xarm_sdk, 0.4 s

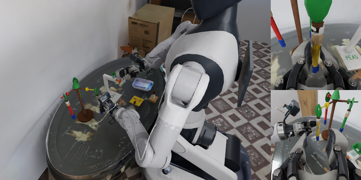R 402 20 301, 47 88 -9, 88 -47 0, 39. L 482 172 180, 98 -19 -6, -19 -98 7, 15. Camera -47 700 958, 34 -64 -69, -89 -47 0
right.set_servo_cartesian([402.1, 20.3, 300.9, -177.5, -84.9, 59.4])
right.set_gripper_position(260)
left.set_servo_cartesian([481.7, 171.5, 180.4, 131.9, -84.5, 37.2])
left.set_gripper_position(101)

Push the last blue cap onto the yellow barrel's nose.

right.set_servo_cartesian([402.0, 20.4, 300.8, -177.5, -85.0, 59.4])
right.set_gripper_position(267)
left.set_servo_cartesian([491.9, 173.1, 179.8, 131.8, -84.5, 37.3])
left.set_gripper_position(0)
